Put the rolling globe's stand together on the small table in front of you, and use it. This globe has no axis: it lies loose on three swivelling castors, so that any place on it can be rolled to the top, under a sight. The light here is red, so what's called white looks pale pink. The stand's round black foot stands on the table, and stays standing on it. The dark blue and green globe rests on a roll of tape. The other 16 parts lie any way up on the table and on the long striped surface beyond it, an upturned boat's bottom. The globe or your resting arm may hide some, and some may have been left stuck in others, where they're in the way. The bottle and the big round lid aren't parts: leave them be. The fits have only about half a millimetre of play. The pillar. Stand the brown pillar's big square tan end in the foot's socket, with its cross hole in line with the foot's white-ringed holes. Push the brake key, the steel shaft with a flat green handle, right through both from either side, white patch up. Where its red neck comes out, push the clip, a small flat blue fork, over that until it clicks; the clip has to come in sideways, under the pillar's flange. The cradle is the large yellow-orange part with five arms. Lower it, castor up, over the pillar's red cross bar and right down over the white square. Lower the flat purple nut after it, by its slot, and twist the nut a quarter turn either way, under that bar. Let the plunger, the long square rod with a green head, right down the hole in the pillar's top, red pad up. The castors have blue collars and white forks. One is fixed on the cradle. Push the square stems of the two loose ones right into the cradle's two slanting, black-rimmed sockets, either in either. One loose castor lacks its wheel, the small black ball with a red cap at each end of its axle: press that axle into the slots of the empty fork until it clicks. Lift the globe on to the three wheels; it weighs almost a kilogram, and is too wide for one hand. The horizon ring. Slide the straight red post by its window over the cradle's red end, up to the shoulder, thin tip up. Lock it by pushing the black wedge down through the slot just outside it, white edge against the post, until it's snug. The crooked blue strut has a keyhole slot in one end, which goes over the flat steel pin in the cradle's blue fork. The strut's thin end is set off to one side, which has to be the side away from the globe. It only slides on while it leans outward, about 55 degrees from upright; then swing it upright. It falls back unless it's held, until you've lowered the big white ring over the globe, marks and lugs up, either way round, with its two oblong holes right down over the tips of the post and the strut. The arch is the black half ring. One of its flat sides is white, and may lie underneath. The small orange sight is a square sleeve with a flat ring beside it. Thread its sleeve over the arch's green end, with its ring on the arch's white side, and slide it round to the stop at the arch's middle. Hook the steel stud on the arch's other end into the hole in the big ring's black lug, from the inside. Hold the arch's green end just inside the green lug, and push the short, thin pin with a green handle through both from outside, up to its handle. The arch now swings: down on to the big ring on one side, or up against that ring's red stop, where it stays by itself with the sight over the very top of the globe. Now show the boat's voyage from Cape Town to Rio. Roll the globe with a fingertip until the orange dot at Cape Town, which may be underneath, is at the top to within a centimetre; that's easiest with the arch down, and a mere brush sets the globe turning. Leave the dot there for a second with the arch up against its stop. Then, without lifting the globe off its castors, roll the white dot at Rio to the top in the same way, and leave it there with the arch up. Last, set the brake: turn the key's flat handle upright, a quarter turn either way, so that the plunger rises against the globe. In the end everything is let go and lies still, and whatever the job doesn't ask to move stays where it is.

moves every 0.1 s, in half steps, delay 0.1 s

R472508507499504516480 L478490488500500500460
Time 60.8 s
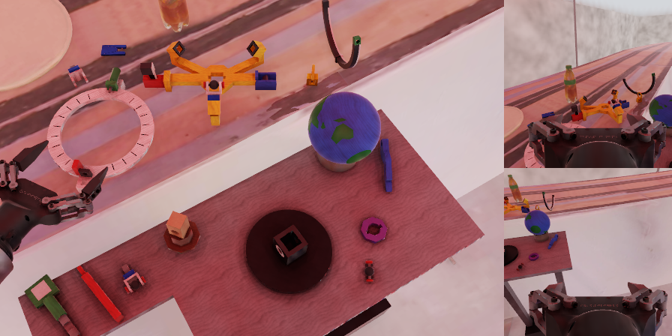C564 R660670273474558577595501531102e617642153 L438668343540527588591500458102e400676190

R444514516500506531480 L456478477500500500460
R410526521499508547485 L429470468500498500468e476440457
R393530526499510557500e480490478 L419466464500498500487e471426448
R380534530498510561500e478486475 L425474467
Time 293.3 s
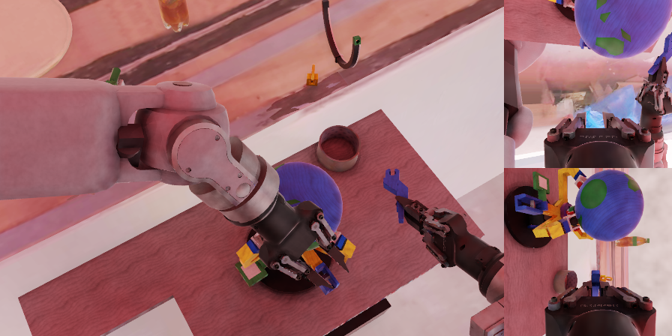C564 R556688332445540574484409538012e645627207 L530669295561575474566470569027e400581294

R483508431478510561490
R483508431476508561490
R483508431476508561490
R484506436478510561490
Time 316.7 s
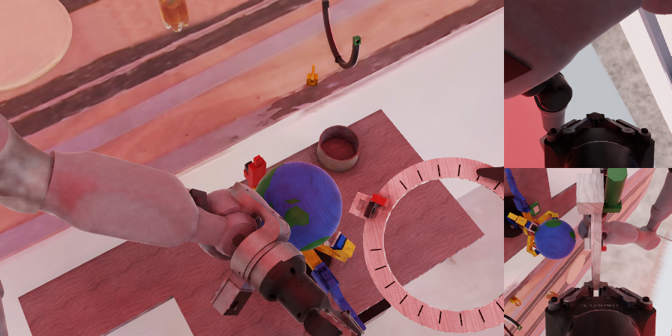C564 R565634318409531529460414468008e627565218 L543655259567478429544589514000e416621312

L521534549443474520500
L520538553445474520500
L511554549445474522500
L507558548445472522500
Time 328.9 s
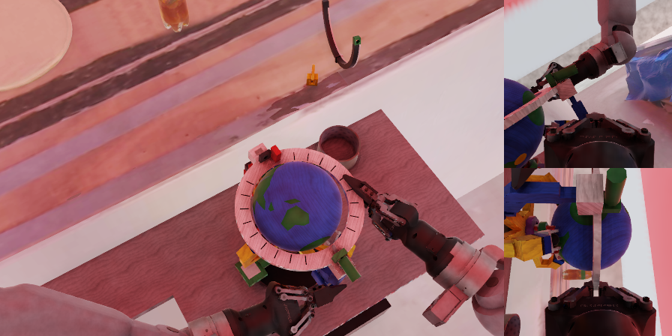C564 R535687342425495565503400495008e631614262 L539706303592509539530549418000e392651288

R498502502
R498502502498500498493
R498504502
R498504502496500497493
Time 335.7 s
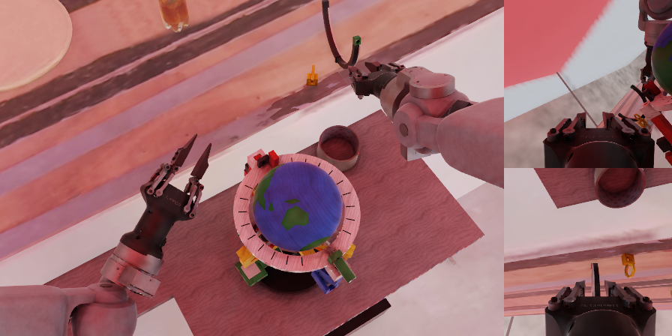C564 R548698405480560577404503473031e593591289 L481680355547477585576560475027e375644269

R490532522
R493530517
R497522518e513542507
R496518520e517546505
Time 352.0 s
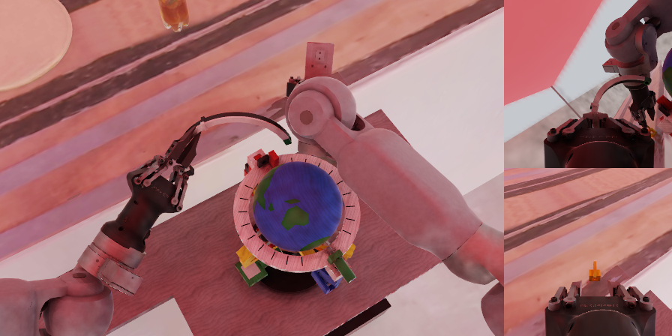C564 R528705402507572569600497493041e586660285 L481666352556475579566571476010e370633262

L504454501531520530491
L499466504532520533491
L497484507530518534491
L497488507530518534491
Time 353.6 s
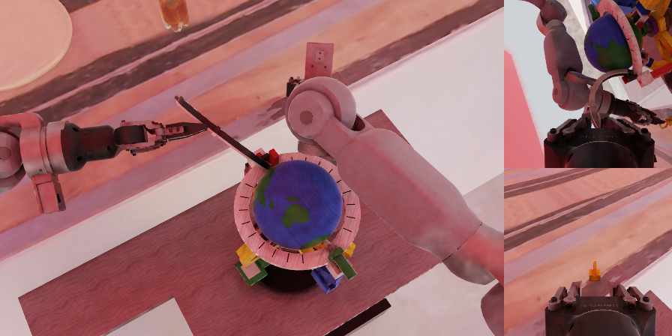C564 R528705402507572569600497493041e586660285 L484666350598505519487590541008e369627262

L503632494507508516500
L496588509509504508500
L494570511505502507500
L500500500500500500500
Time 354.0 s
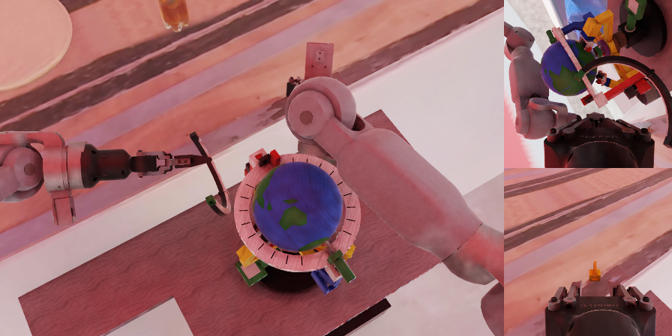C564 R528705402507572569600497493041e586660285 L485688349598515514481586547000e372635266

L500500500500500500500
L502506500
L502516500
L497502506
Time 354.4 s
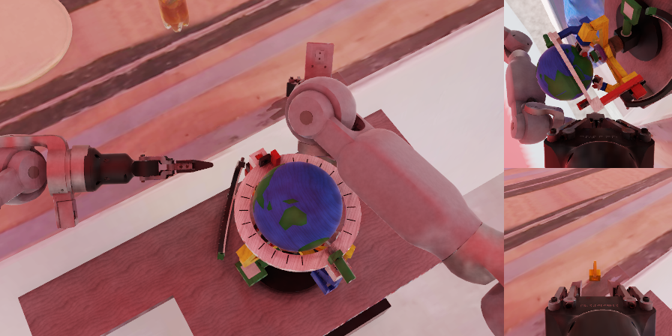C564 R528705402507572569600497493041e586660285 L485691348598516512480586547000e372636267

L497502506
L497502504
L499502504
L499502504
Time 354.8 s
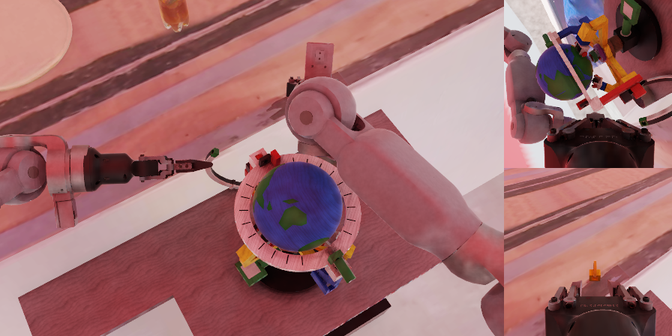C564 R528705402507572569600497493041e586660285 L485691348598516512480586547000e372636267

L499502504
L499502504
L499502504
hold
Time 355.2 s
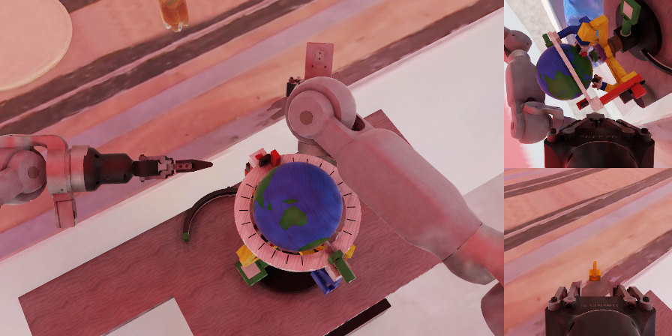C564 R528705402507572569600497493041e586660285 L485691348598516513480586547000e372636267

hold
hold
hold
hold
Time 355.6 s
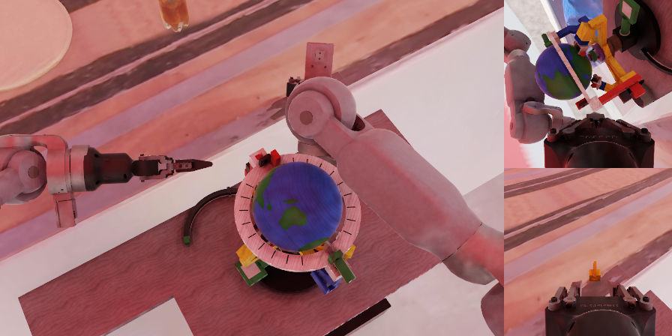C564 R528705402507572569600497493041e586660285 L485691349598516513480586547000e372636267

hold
R494476491504500503488 L493516497497496514530
R489452482509498506488 L485532491494492529530
R483422472515498509491 L483540480490488541524
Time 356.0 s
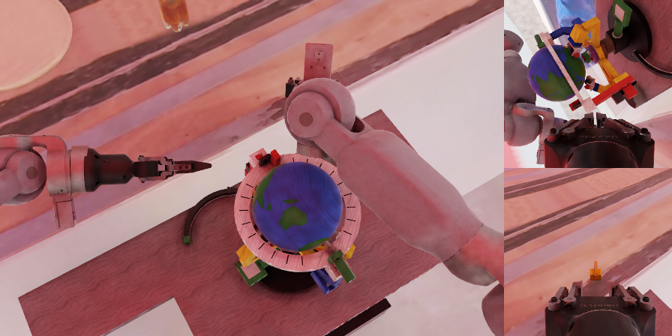C564 R526702401506571570600498493036e587660285 L483695349596524515472585545014e371634266

R482408466516498511500e548470495 L485548473488486549507
R473394460518494514500e551460498 L486552467486486552500
R481382462520494510500 L486552467485486554500
R476384457518494512500 L486554467487488557500
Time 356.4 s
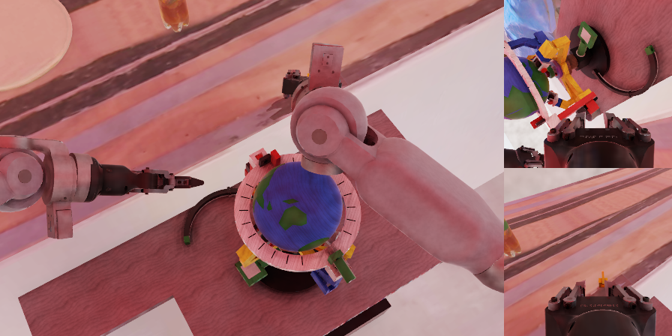C564 R523687394501564576600505495030e594656283 L478706347581554522441574534029e368628261

R472384456518494512500 L484554466487488557500
R472384456522496512500e531472496 L488554467487488557500
R469390451524494515500e530474494 L488556467487486557500
R465404438527492518500 L491550474488488549500
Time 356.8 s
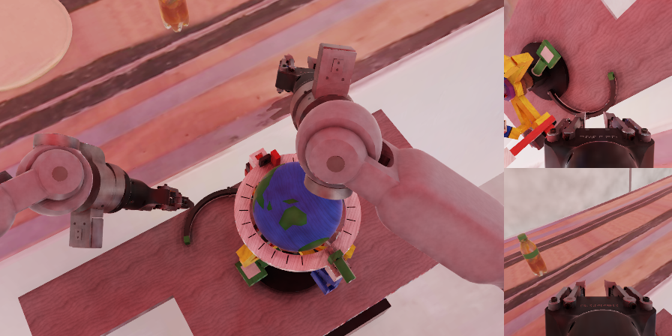C564 R517663384492552585599516500030e600654281 L470721342542588523409539516029e371631267

R461416427531492520500 L490546476490490543500
R450446413532490523500 L489536484492492533500
R443466403536488525500 L494528487493494525500
R445496406532488525500e508576440 L493514497497496514500
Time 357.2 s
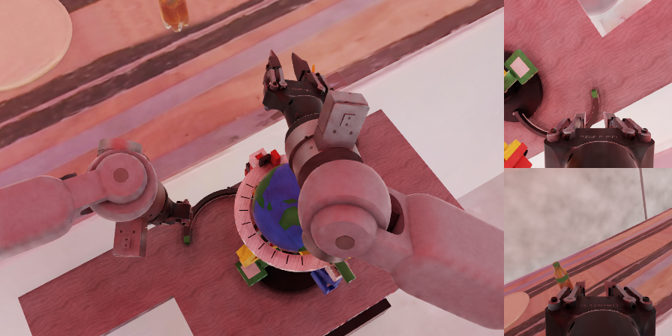C564 R509647370481528594595529510030e605657276 L468730337513597518401512507029e379638279

R451512415526490521500e502576439
R466518436519492516500
R473516452514494511500
R490510476507498505500
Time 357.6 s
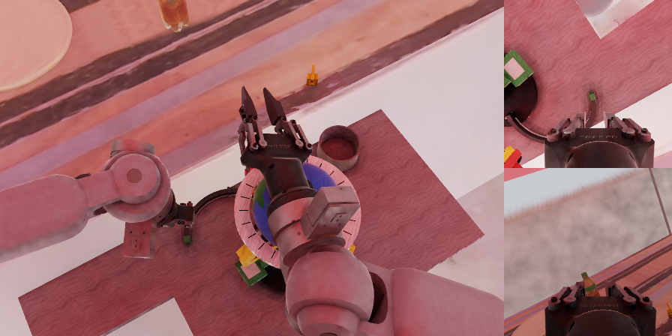C564 R500647356473508596590538522030e606669267 L468731337510598518401509506029e382640281

R496508491
hold
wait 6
L505518505
L507534507498498500500
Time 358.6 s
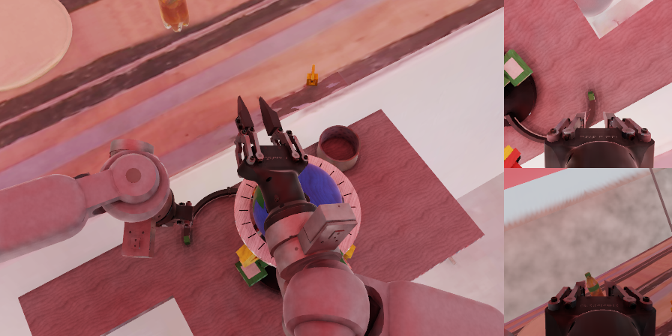C564 R499648353472505596589539524030e606671265 L467732337510598518401509506029e382640281

L506532503
L501526504
L503524505
L504526503
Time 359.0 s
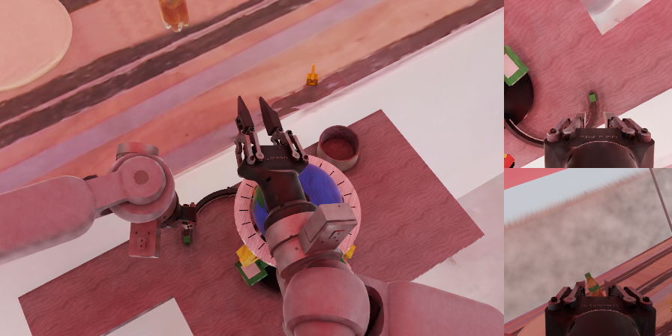C564 R499648353472505596589539524030e606671265 L468736338510598517401509505029e383642283

L504520503
L502516502
L502514502
L504516503
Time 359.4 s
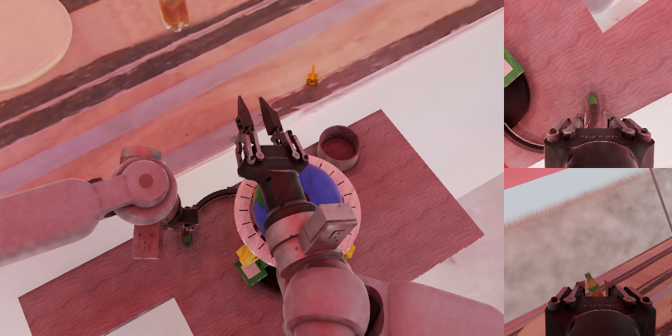C564 R499648353472505596589539524030e606671265 L468741339510598517401509505029e384644283

L504516503
L502514500
L502508500500500500471
L502504500500500500471
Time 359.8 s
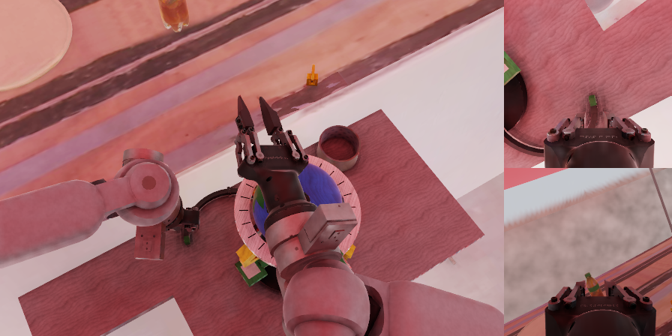C564 R499648353472505596589539524030e606671265 L469743339510598517401509505024e385645284

L502502500500500500481
L502502500500500500491
L500502498500500500491
L500502498500500500491
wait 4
R521512488502502498500 L487480485
R543524476507504495500 L473460472
